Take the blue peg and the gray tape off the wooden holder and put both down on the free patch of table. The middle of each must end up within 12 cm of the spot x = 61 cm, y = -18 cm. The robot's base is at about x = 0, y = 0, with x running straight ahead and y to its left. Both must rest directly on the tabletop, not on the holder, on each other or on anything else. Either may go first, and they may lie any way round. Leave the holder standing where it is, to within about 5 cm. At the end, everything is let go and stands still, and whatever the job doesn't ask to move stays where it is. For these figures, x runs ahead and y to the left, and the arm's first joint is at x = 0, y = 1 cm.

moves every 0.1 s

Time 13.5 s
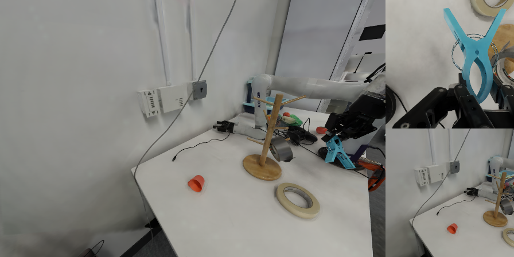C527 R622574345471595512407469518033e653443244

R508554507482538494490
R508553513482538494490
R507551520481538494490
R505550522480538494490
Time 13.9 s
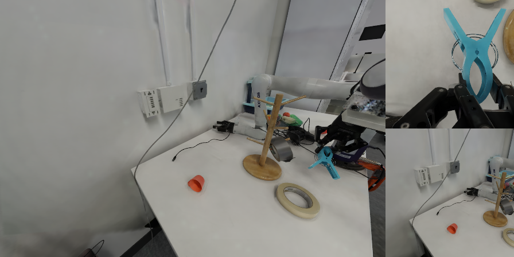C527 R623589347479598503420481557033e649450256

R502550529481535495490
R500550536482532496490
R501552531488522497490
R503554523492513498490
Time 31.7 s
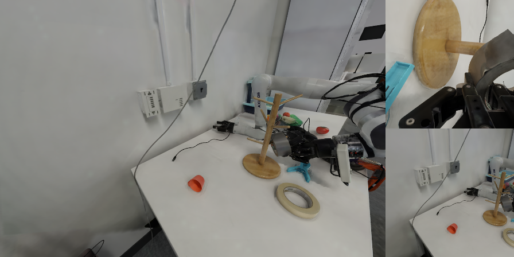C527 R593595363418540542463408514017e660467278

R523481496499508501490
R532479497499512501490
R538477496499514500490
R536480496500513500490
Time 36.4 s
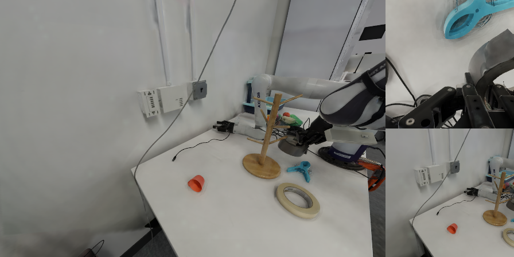C527 R622596372493594534401490508017e633461266

R498549546497497487490
R503546531498498491490
R506540519497499494490
R505528510497500496490
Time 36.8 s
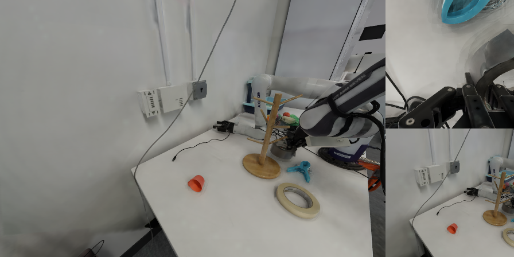C527 R621607381500594533400497506017e625473272

R504517507498500497490
R503510505498500498519
R503507503498500498519
R504507502498500498519
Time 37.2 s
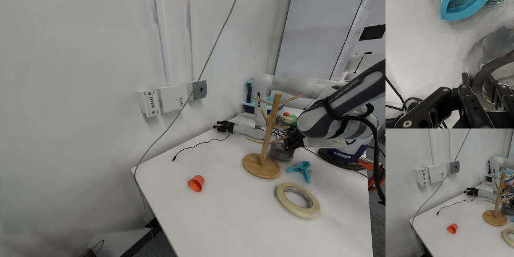C527 R621608382500594534400498506025e625475273

R504509500497500498510
R504510499497500498500
R502509499
R501506499
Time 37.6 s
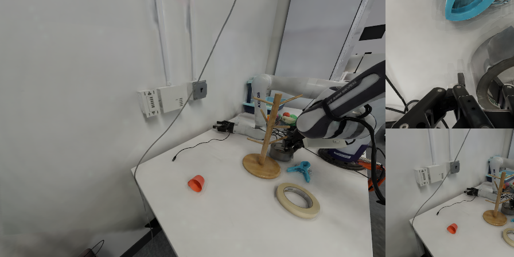C527 R622610382501595532400499506036e624476274

R499503499
hold
R498498499
R499498499
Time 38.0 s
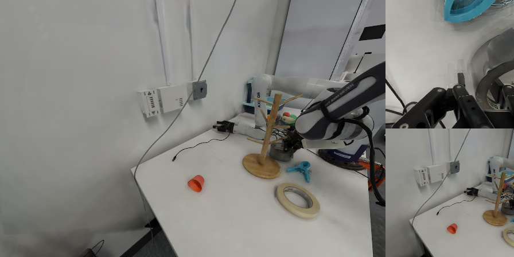C527 R622610382502595531400500506036e624477274

R500498499
R501485499
R501471499
R501454495
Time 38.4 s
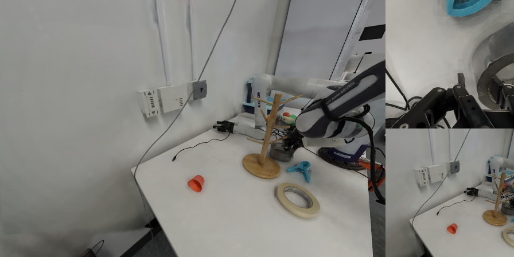C527 R623607383503595532400501506036e623475273

R500441489
R503435477499500502540
R507434465499500502540
R506454466499500502540
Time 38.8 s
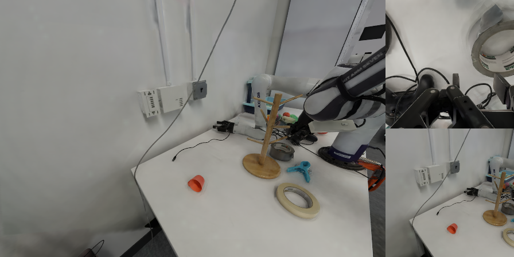C527 R624590383504594533400502506053e624466266

R504473470498500502540
R501490477498499502530
R501498484499499501521
R501500488499499501511
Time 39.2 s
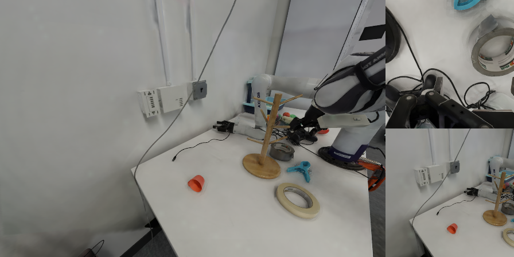C527 R624585378503595532400501506087e626461261

R500499491
R499497493
R498496496
R498496498
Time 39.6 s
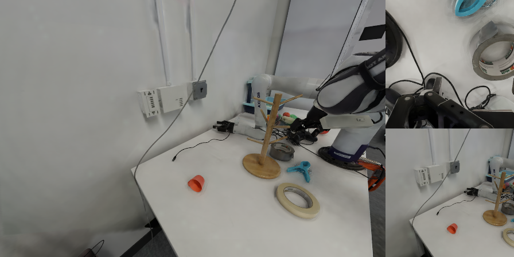C527 R625585376502595531400500507088e627460260

R498498500
hold
R500501502
R501502503
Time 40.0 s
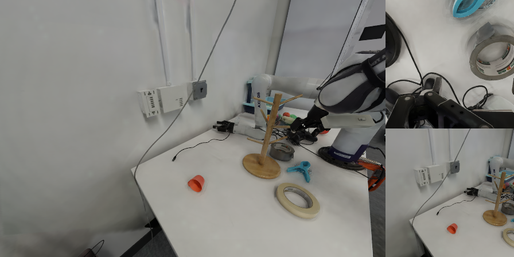C527 R624585375501595531400500506088e628459259

R501502503
R502501503
R502501503
R501501502
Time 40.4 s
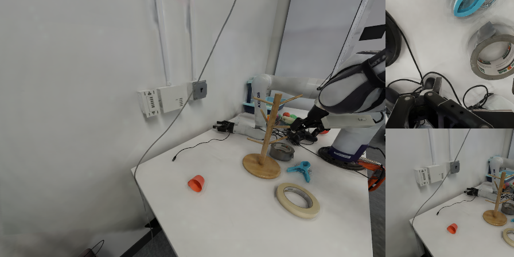C527 R624585376501595531400500505088e628459260

R500501502
R499501502
R499501502
R500501502
R500501502
R500501502
R500501502
R500501502
R500501502
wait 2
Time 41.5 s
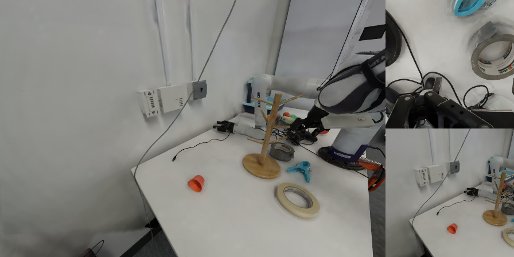C527 R624585376501595531400500505088e628459260

hold
hold
hold
hold
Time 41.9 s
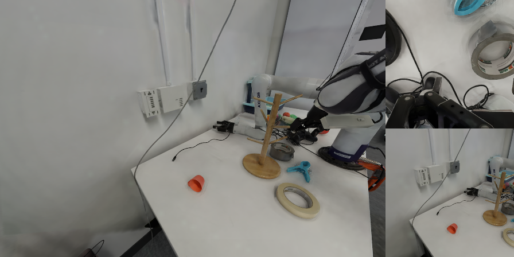C527 R624585376502595531400500505088e627460260

hold
hold
hold
hold
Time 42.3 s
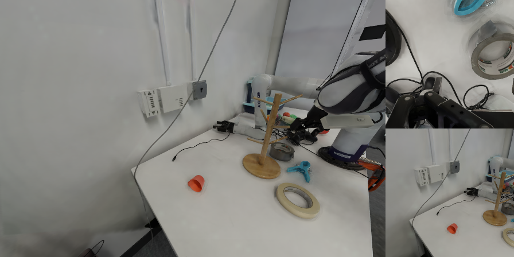C527 R624585376502595531400500505088e627460260

done
